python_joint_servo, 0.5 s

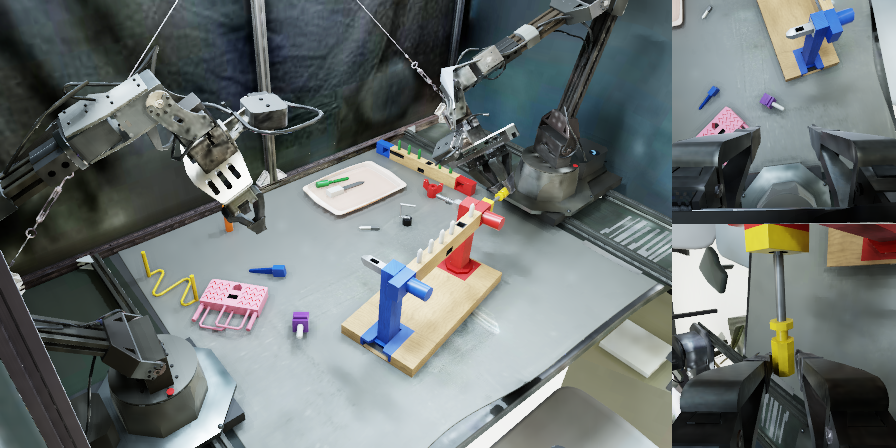R joints -22 -10 39 41 83 -42, -58 -227 154, -70 -3 -71, 70 12 -70, 15. L joints -7 -51 28 0 85 0, -17 296 303, -5 -46 -89, -99 13 -1, 40. Camera -573 586 755, 63 -49 -60, -62 -79 0
right.servo_j([-0.379, -0.173, 0.678, 0.712, 1.451, -0.735])
right.gripper.move(0.015)
left.servo_j([-0.121, -0.883, 0.487, -0.001, 1.486, 0.000])
left.gripper.move(0.040)

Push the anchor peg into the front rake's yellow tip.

right.servo_j([-0.346, -0.132, 0.630, 0.722, 1.439, -0.713])
right.gripper.move(0.000)
